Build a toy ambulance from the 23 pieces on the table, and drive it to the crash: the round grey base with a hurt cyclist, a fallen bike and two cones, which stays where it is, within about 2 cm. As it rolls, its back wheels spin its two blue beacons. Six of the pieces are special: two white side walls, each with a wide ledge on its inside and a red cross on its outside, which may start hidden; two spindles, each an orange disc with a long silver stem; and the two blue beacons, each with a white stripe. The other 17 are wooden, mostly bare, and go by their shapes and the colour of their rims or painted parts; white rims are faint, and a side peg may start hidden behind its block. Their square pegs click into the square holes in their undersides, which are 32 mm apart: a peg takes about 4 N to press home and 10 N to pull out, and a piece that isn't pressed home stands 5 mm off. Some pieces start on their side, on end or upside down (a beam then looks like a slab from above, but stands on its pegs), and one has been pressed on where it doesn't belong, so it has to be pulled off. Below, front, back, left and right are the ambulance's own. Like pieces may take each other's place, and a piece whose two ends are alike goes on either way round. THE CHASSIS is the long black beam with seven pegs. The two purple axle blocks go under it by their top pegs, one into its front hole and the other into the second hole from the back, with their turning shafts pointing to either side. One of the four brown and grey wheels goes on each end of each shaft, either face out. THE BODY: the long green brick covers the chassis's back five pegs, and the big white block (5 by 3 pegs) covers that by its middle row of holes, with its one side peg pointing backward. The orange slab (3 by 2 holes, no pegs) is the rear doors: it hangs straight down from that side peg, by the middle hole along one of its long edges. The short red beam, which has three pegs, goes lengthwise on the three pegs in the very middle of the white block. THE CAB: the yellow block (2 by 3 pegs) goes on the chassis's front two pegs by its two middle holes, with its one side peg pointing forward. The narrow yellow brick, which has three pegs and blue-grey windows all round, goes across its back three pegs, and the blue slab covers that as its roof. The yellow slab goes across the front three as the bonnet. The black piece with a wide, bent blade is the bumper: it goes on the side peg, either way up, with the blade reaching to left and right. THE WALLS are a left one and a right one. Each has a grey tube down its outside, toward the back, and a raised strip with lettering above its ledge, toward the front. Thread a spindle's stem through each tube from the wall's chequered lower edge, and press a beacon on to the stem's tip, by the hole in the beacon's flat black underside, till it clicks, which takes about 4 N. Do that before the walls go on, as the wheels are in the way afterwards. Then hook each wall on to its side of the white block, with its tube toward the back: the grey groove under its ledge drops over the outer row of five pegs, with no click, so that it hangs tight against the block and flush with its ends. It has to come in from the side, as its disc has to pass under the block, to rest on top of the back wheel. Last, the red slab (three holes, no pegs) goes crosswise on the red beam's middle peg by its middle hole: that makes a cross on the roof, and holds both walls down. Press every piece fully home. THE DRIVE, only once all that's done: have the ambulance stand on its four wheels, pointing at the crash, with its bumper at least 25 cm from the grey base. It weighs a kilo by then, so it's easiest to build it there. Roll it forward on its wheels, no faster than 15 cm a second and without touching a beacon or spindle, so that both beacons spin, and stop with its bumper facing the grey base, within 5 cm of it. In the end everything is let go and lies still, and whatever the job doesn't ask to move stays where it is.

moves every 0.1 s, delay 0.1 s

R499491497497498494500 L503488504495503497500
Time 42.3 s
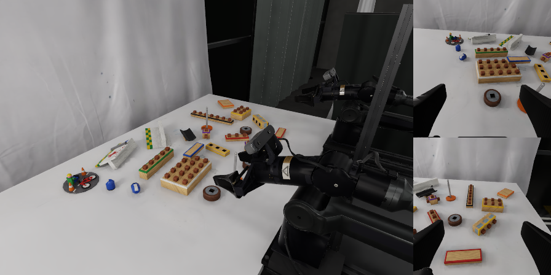C528 R594583492418523552553498585100 L516586372428537558560491580100

R497481494495496488500 L505475508490506494500
R495473491493494484500 L506464512486509491500
R493470489493492484500 L506461515485511490500
R491472489493492483500 L508463519485514489500
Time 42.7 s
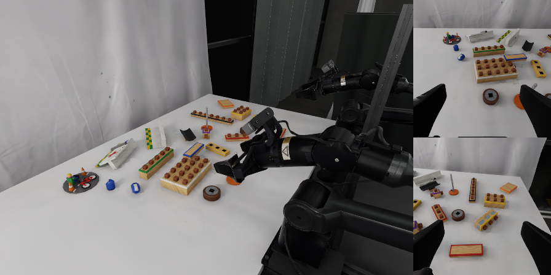C528 R593576489420538546548497587100 L517576375434549558564496576100

R491474489493491483500 L508465521486516489500
R489475488493490483500 L508467522486517489500
R488475486493489483500 L508467524487518489500
R487476484493487484500 L507468525488519489500
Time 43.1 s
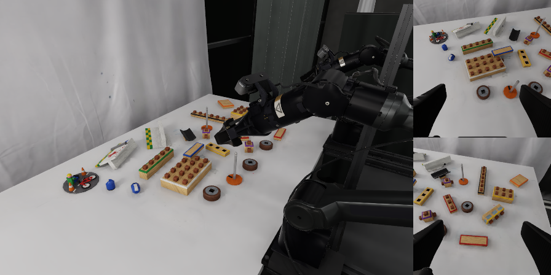C528 R590569486424554536540496592100 L519565380448563558575501567100

R486476484493486485500 L506469524488518489500
R489481487494489488500 L505481517492513492500
R492486490496492492500 L504493509496508495500
R494491494497494494500 L504501505498504497500
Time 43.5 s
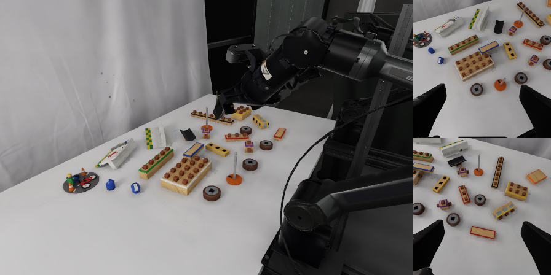C528 R586561481430568521526498596100 L520555386463573557584500554100

R495492495498495495500 L503501504499503498500
R494492494498495496500 L501500503
R495491495498496496500 L501500503
R495493496498496497500 L501500502
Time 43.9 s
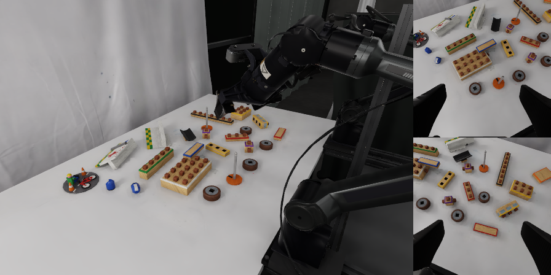C528 R585559479433572516521499598100 L520555387465574557585500552100

R497495498499497498500 L501500502
R498497498
R499498500
R499497501
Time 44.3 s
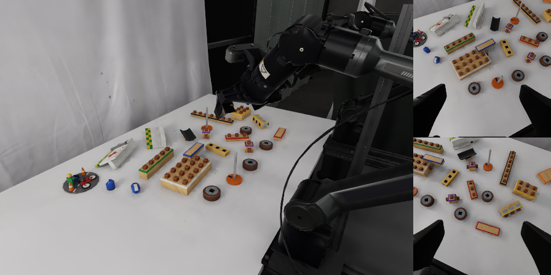C528 R584559478434574513519499598100 L520555387466575557585499552100

R499497501
R499498500
hold
hold
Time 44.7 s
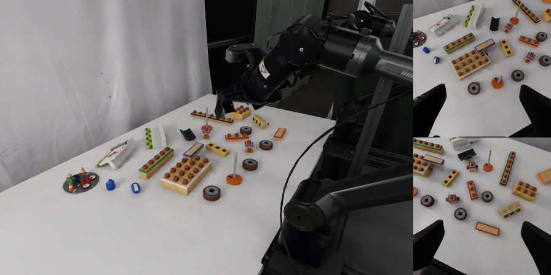C528 R584558479434574513518499598100 L520555387466575557586499552100

hold
L489502508499496497460
L479505517497493494460
L471509525496490493464
L468510529496489495483
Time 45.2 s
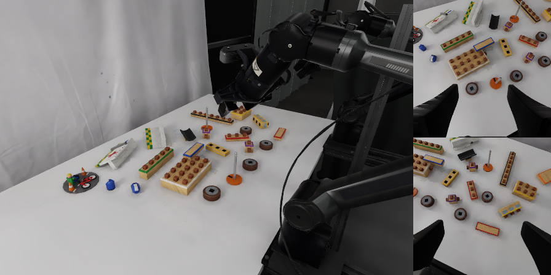C528 R584558479434574513518499598100 L517557392470579554584495555056

L470510529496489496493
L473511531497490498500
L475513533497491499500
L476514534497491499500
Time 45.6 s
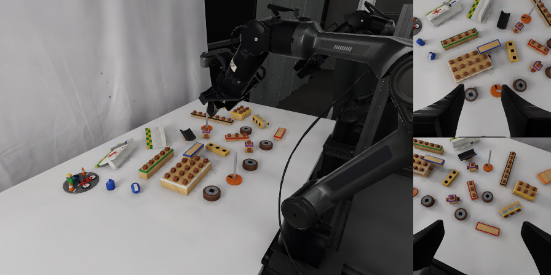C528 R584558478434574513518499598100 L509563403471584545578493563049

L479514535498492500500
L481515536498493500500
L483516536498493501500
L486517536499494501500
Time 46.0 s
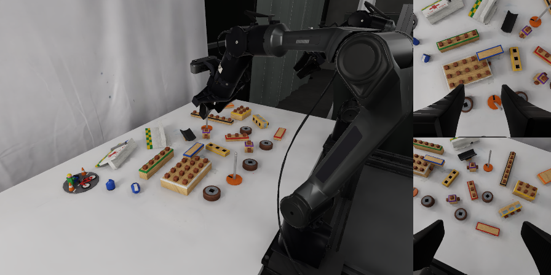C528 R584558478434574513518499598100 L504569415470587539572494569049

L489518537499494502500
L490519536500495502500
L493520537500495502500
L494520536500496502500
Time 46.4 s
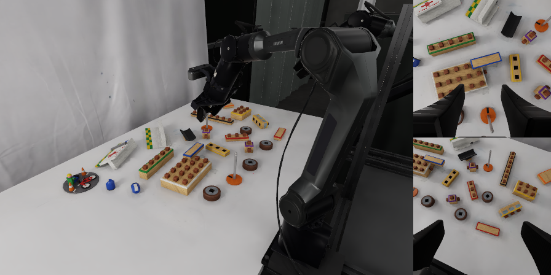C528 R584558478434574513518499598100 L502577426469588535569495573049

L496520536500497502500
L498521535501497503500
L501522535501497503500
L502522535501498503500
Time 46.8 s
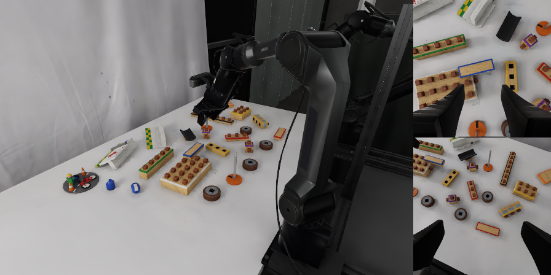C528 R584558478434574513518499598100 L503586438468589532566497575049

L504522535502498503500
L505523534502499503500
L506522533502499503500
L508523532502499502500
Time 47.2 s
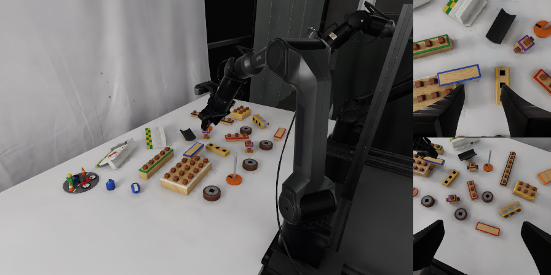C528 R584558478434574513518499598100 L505594447466589531565498576049

L508523529502499502500
L508520526502500502500
L506515521503500502500
L502512515503500502500
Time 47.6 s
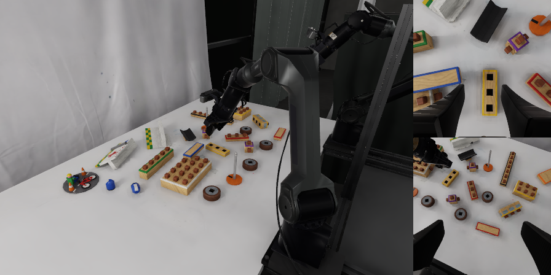C528 R584558478434574513518499598100 L509604455466589530564499577049

L498510510503500502500
L496509508502501502500
L495507507502501502500
L496506506
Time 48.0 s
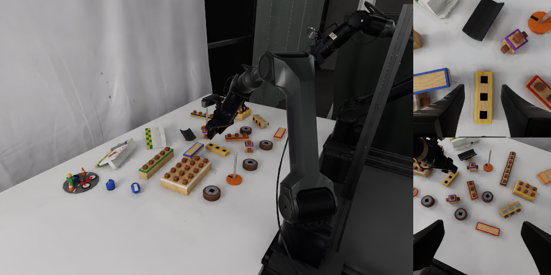C528 R584558478434574513518499598100 L509609458465589530564498577049

L496504506502500502500
L496503505502500502500
L496503505502501502500
L497502505502501502500
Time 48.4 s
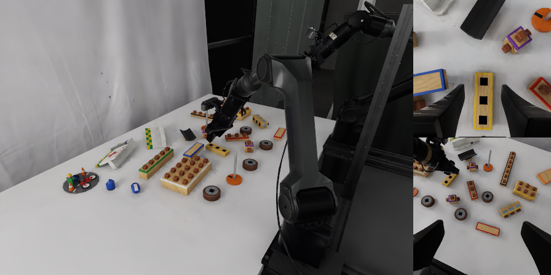C528 R584558478434574513518499598100 L509612459465589530564499577049

L497500504502501502500
L497498503
L498496503
L498496503
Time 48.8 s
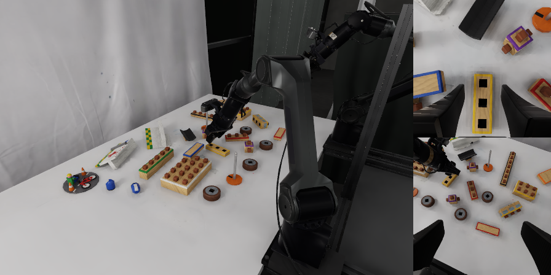C528 R584558478434574513518499598100 L508613459465588531564499577049

L498496502
L498496502
L498496502
L499497501
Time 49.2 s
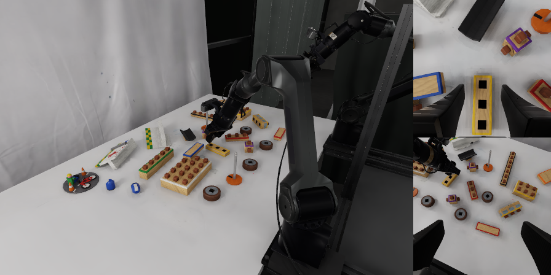C528 R584558478434574513518499598100 L508613460464588531564499577049

L499498500
hold
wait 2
L497505500
L494511502
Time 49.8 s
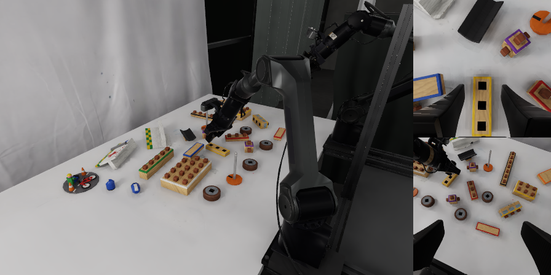C528 R584558478434574513518499598100 L508613460464587532564498576049

L494516502501500500500
L494520501
L494519500
L494517499
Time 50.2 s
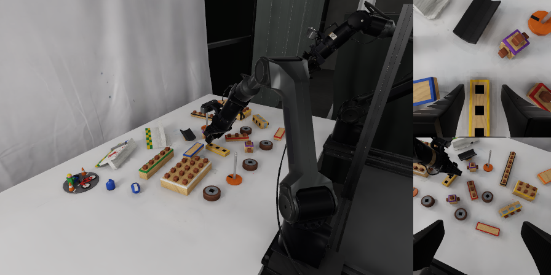C528 R584558478434574513518499598100 L508615462464587534565497576049

L495515499
L495514499
L495514499
L494514499
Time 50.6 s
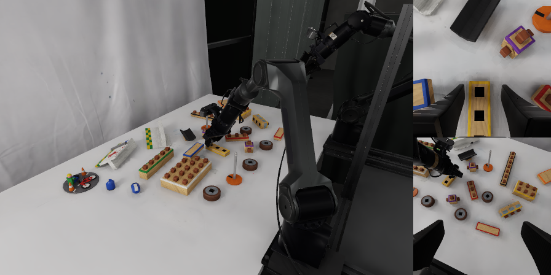C528 R584558478434574513518499598100 L507619462464587534565497576049

L495511498
L495508498
L496506498
L496506498
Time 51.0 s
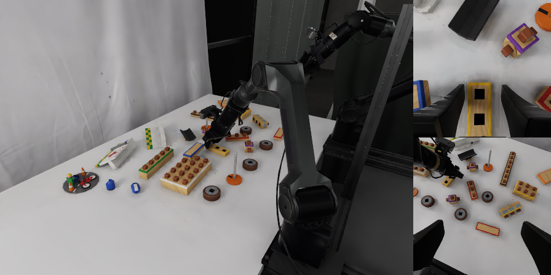C528 R584558478434574513518499598100 L507620462464587534565497576049

L496506498
L496506498
L497504498
L498502499
hold
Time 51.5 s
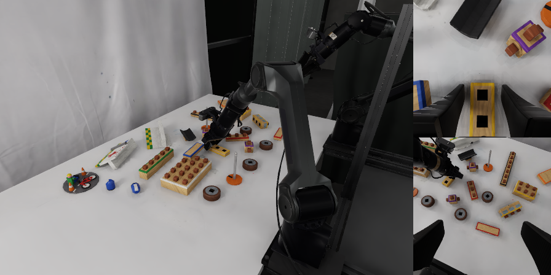C528 R584558478434574513518499598100 L506622462464587533565498576049

hold
L500500500500500500460
L500499500500500500460
L500500501500500500465
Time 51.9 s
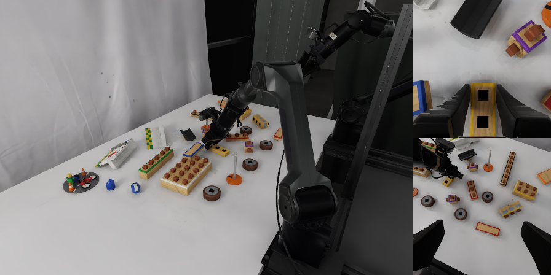C528 R584558478434574513518499598100 L506622462464587533565498576033

L500499500500500500470
L500499500500500500470
L500499500500500500470
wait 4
R492502491493498500500 L499486500
R483505482486496500500 L499473499
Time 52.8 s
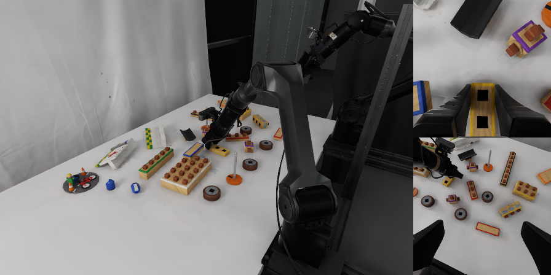C528 R584558478434574512518500598100 L506622462464587533565498576030

R477505475480495500500 L502471491500495495490
R474503470477494501500 L505474484501489489490
R474499471476494502500 L508484478501485485490
R474497472476495503500 L511492476501484483490
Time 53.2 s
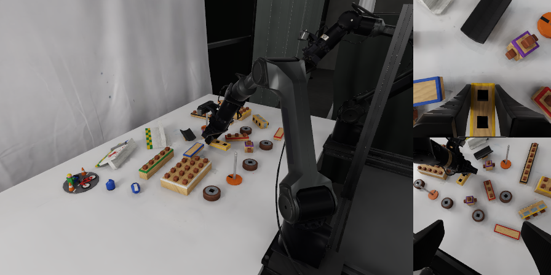C528 R577560471434575494514520597100 L506615459467589532559493580030

R475495474476496503500 L514497475500484481490
R475493476476496503500 L516498476500484481490
R474491479476497504500 L517496478500484480490
R474490480476497504500 L519495479501485480490
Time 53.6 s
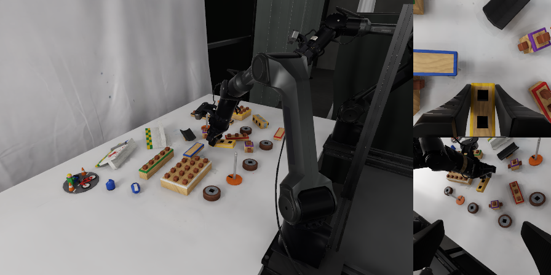C528 R567559462433568470510548587100 L510613452481594528538481590030

R475488481476498504500 L520494481501485480490
R475487483476498504500 L520493482502485480490
R475486485475499504500 L521491484502485480490
R475484487475499505500 L522490485502486480490
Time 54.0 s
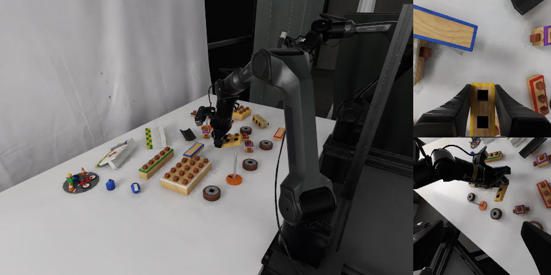C528 R558557457432556453508569572100 L514612447496596528517473595030

R474483489476500505500 L522488487503486480490
R474482491476500505500 L523487488503486479490
R473481494476501506500 L523485490504487479490
R472480497476502506500 L524484491504487479490
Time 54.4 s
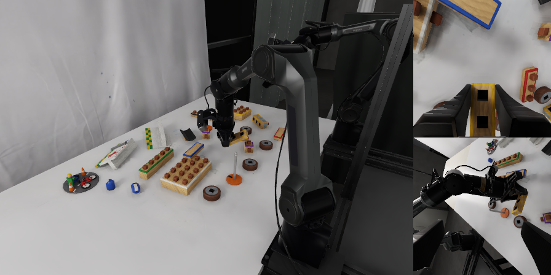C528 R549553455429540443508586551100 L520608444511594532494468595030

R470486488480497506500 L523482492505488479490
R468492479484491505500 L523480494505488479490
R479495480490491504500 L518485495503492485490
R490495487495494503500 L518483497504492485490
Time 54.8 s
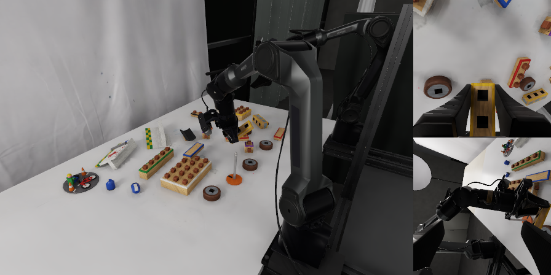C528 R539552451430527434504594534100 L525603443524588540474466590030

R499493493498497503500 L518481497505491483490
R501493495499498503500 L519476498507489479490
R502493496499498503500 L519473499508489478490
R502493497499498503500 L518470501509489479490
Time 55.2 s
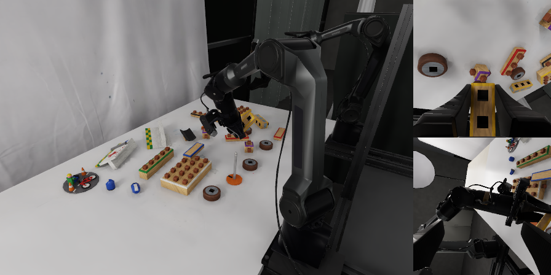C528 R538552451430526433504594533100 L528599443532582548460466585030

R502494497499498502500 L517468501509489479490
R502496498 L516466502510489479490
R501498499 L514465503510490479490
L512463503511490480490
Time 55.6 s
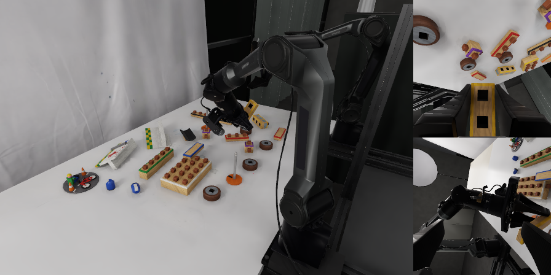C528 R538550450431524432501595532100 L532588444541567562439470573030

L511462503512490480490
L509461503512490480490
L507459503513490480490
L504460502513491482490
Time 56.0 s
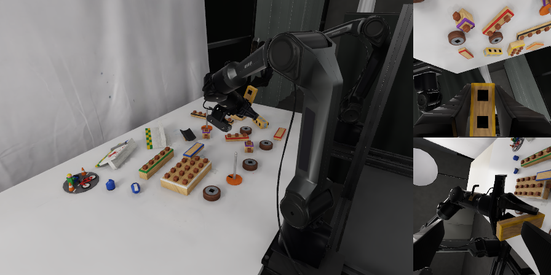C528 R538550450431524432501595532100 L533578445544550574425475561030

L503463501512492484490
L503468500511493486490
L502473499510495489490
L502477499508496491490
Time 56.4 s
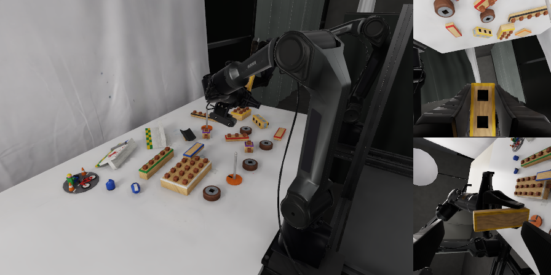C528 R538550450431524432501595532100 L532569446542536584416481550030

L502480498507498493490
L503482498506498494490
L504484498506499494490
L504485498506499494490
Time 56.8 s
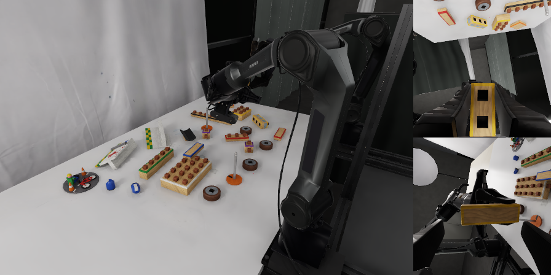C528 R538550450431524432501595532100 L531565446540529587413483546030

L503485498506499494490
L503486497505499495490
L504488497504500497490
L505491497503501498490
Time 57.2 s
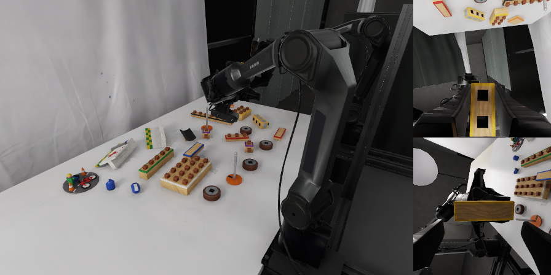C528 R538550450431524432501595532100 L530562446539525589411485543030

L506493498503502498490
L506494498502502498490
L506494498502501498490
L505494498502501498490
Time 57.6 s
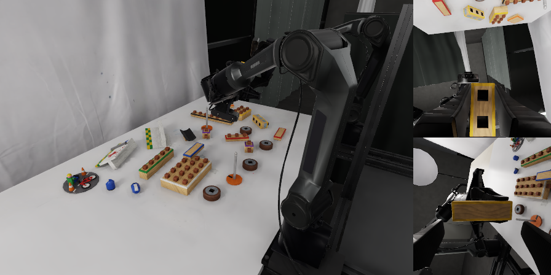C528 R538550450431524432501595532100 L531562446539525589411485543030

L505495498502501498490
L504496499
L502498499
hold
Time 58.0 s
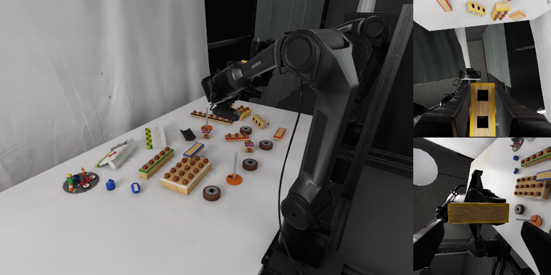C528 R538550450431524432501595532100 L532561446540522589411486544030

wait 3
R498499498
R496499495499500501500
R494499494
R492499494
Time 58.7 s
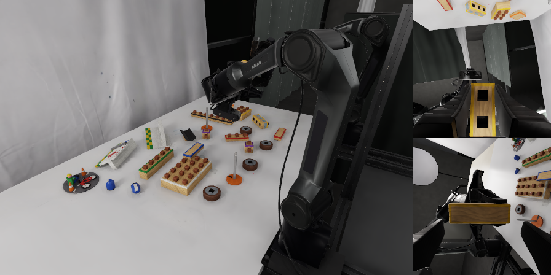C528 R538550449431523431500595532100 L532561446540522589411486544030

R490500496500502501500
R491501498
R493502500
R495503502
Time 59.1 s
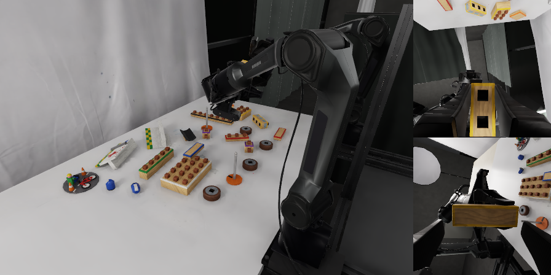C528 R537549446431522431499595531100 L532561446540522589411486544030

R496503502
R496503503
R497502502
R498502501
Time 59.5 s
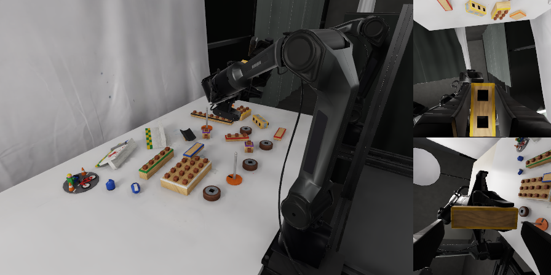C528 R536549447430522432499595531100 L532561446540522589411486544030

hold
hold
hold
hold
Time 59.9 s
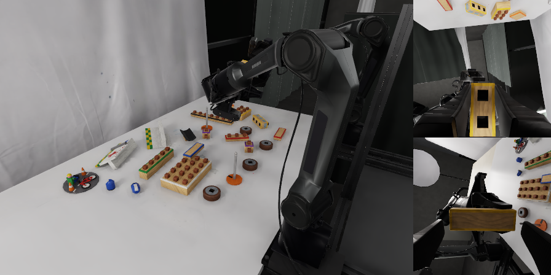C528 R535549447430522432499595532100 L532561446540522589411486544030

R497501496
R494502493
R492502491
R492502492
R492501493
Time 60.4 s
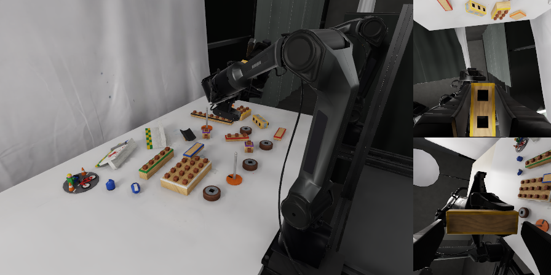C528 R534550444430523432500595532100 L532561446540522589411486544030

R493501494
R493501494
R493501494
R495500496
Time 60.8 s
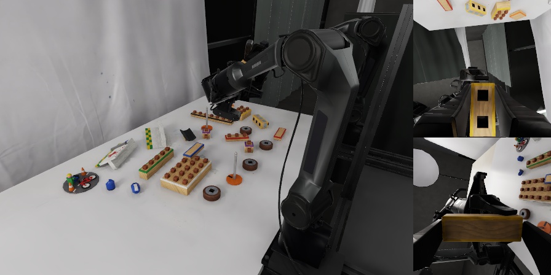C528 R531551442430523432500595532100 L532561446540522589411486544030

R498499499
hold
hold
R500499500500500501460
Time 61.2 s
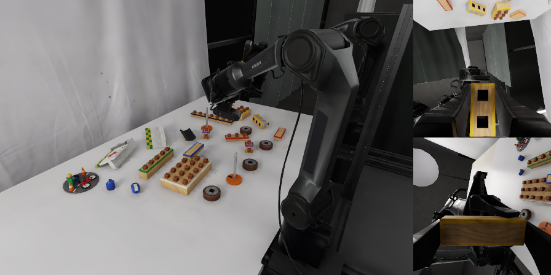C528 R531551442431523432500595532100 L532561446540522589411486544030

R500499500500500501460
R500499501500500501460
R500499501500500501460
R500499500500500500460
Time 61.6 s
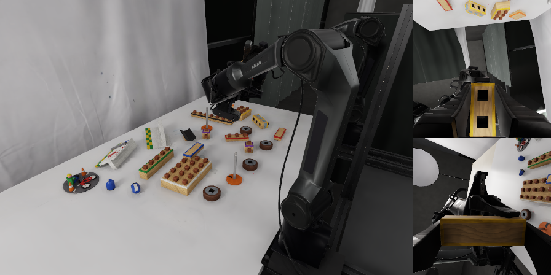C528 R531551441430523432500595532095 L532561446540522589411485544030

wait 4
L501500500500500500520
L501500500500500500520
L501500500500500500516
hold
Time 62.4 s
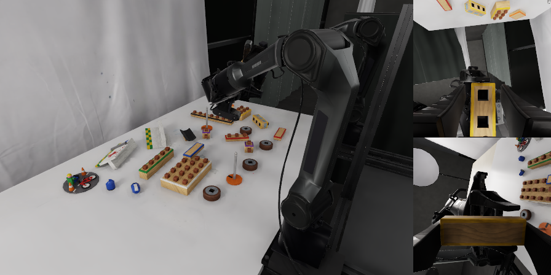C528 R531551441430522432499595532095 L532560446540522589411485544048

hold
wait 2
L493497489500499500500
L486494477499497501500
L481493472500496507500
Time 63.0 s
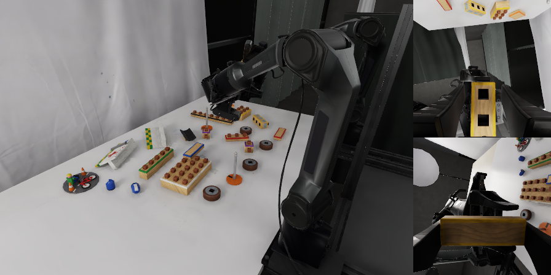C528 R531551442430522432500595532095 L531560444539522589411485542048

L480495472499496513500
L482498483501499518500
L484500493503502522500
R496511510505500497490 L486501501504504524500
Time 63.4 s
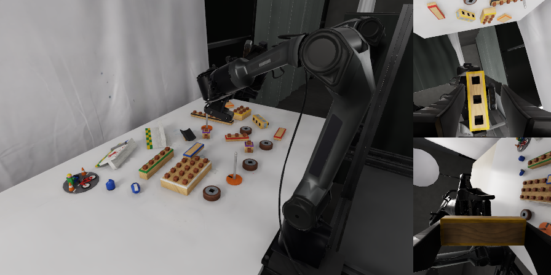C528 R531551442430522432500595532095 L524557437532525591412471539048

R492522520509500494490 L485500504505505524500
R493523520509500494490 L487502504503503518500
R494528523511500492490 L486505504502502516500
R495530526512501491490 L486506505501502515500
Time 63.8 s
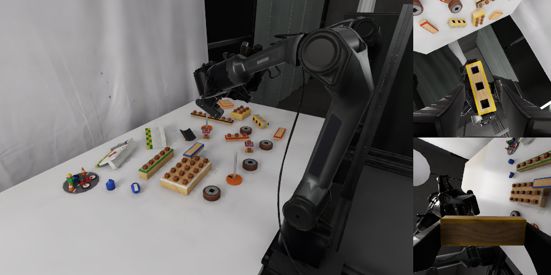C528 R528557447431532435505592539095 L522556438532526591422452541048

R494532530513501490490 L484506505502502517500
R495534533514501490490 L483506505502502517500
R496534536514502490490 L483506505502502517500
R497534537514502490490 L483505506502502517500
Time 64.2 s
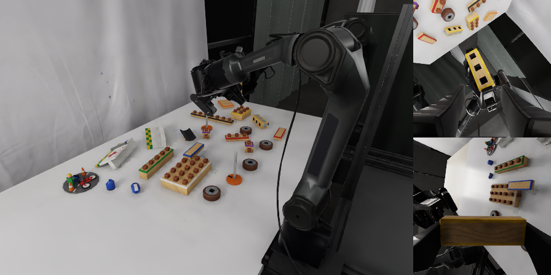C528 R527565456434545440513586550095 L520556439531527591431440541048

R498525527510502492490 L486506505501502513500
R498524528510502492490 L486506504500502513500
R499525532511502492490 L486506504501502514500
R499529538513503491490 L485506504501502516500
